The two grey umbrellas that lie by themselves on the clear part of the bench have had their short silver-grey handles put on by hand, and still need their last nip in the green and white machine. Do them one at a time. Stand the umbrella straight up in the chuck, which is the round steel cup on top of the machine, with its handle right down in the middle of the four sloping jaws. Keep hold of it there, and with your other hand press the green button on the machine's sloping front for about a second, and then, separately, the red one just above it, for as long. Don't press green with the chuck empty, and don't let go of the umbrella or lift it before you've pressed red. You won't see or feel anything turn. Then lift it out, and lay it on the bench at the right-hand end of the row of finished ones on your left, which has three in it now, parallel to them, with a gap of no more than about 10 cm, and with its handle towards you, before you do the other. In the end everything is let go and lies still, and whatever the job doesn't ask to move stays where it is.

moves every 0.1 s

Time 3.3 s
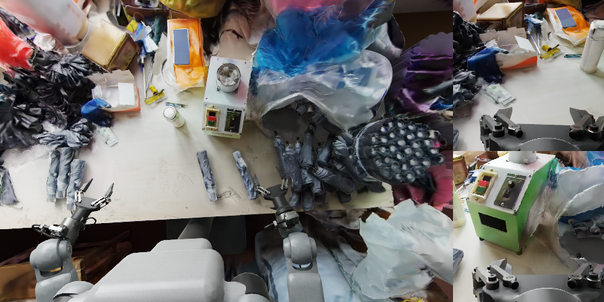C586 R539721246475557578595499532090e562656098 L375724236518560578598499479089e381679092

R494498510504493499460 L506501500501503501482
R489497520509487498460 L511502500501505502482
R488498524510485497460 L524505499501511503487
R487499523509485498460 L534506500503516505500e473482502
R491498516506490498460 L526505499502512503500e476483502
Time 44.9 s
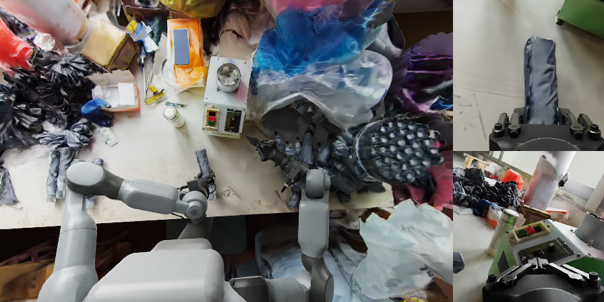C586 R518715280421524556544458579000e573695145 L477760245506590544596483522048e387672238

L511439515516510495490e493479508
L511441515516510495490e491484505
L511444518516509495490
L512444521517509495490
L511447526518509495490e488484502
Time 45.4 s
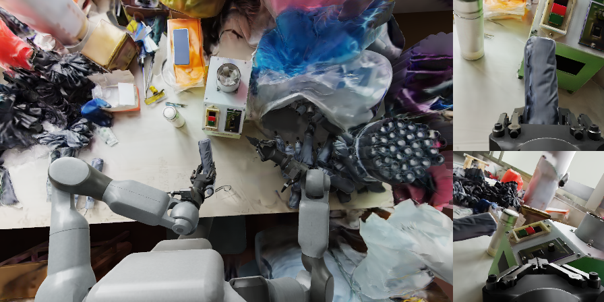C586 R518715280421524556544458579000e573695145 L482732256521572567596473499048e384661242

L511449528517509495490e483489499
L511451532516508495490
L513449536517509495490
L512451539517508496490
L512453539516508496490e482487497
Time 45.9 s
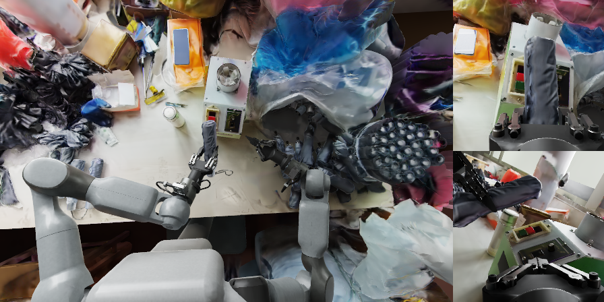C586 R518715280421524556544458579000e573695145 L487709273537548580592471475048e376652242

L512454541516508496490e481491494
L510454543516507495490
L511452542517507496490
L511451542517507496490
L511450542517507495490e487495495
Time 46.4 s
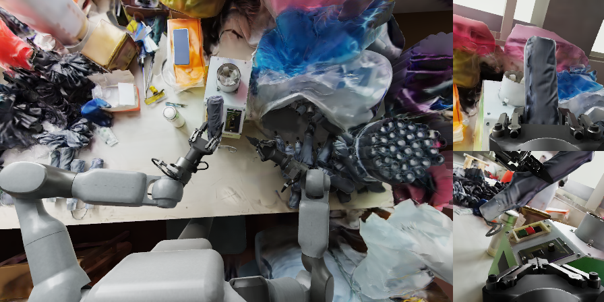C586 R518715280421524556544458579000e573695145 L493686292551522583585475454048e368646240

L509450543517507496490e488500494
L509452542516506496490
L510452541516506496490
L510451543516507495490
L510453544516507495490e503503501
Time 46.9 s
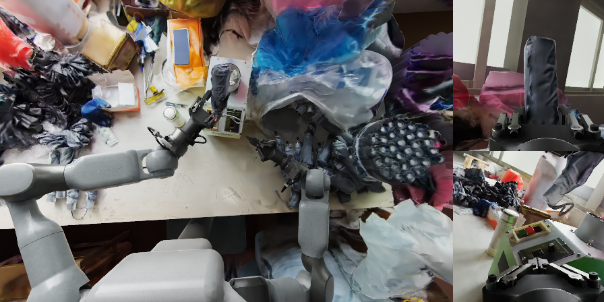C586 R518715280421524556544458579000e573695145 L499664312564495577576485436048e366644238

L508463542515505496490e507510502
L507476536512504497490
L506483530509503497490
L503487520506502498490
L503493516506502498490
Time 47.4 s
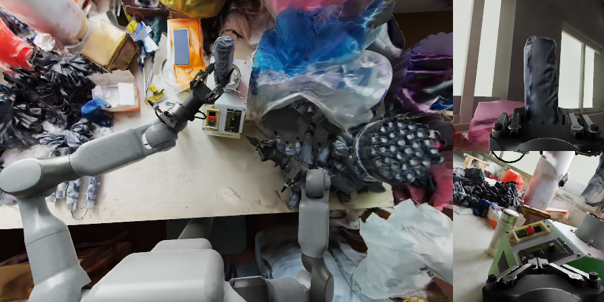C586 R518715280421524556544458579000e573695145 L502655326569480570570494429048e370648240

L505495515506502498490
L504498516505502499490
L503497514505502499490e508513501
L502497512504501498490e507514500
L501497510502500498490
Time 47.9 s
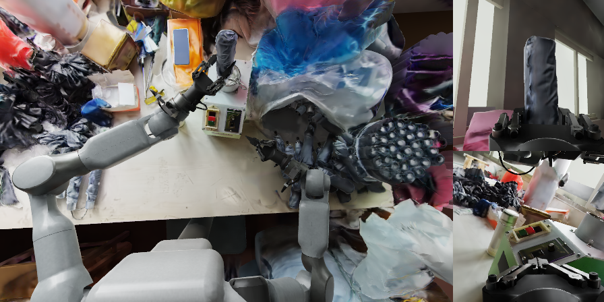C586 R518715280421524556544458579000e573695145 L503656332571474566568498427048e374652241

L502494507503501499490
L502494506503501499490
L502495506503501499490e505510499
L502495505e505511499
L501495506502500498490
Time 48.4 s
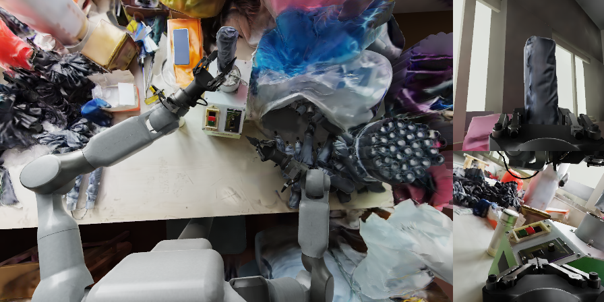C586 R518715280421524556544458579000e573695145 L504655335571472564567500426048e376655241

L501495503
L502496500
L501495499
L501494499
L501494500
L501495500
L501495499
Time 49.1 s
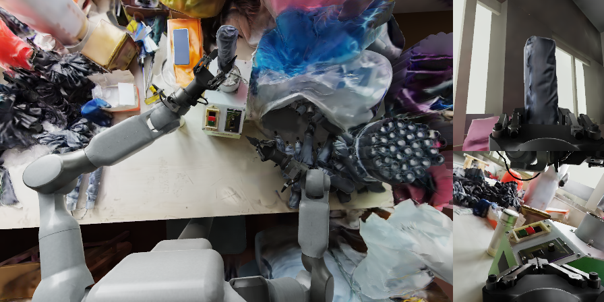C586 R518715280421524556544458579000e573695145 L504655335571470564567500426048e377656241

L500497500
L500498500
hold
hold
R486501505501504501500
R473502511502509501500
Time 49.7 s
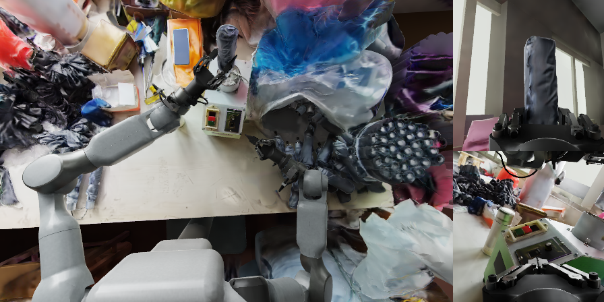C586 R516716282424524560547457577000e572696144 L504654335571470564567500426048e377656241

R468502508501508502500
R467501507501508503500 L505507503
R466502511502510502500 L509515506
R468500508502508502500 L509518506e512518498
R467499509502508503500 L503524504e507523495
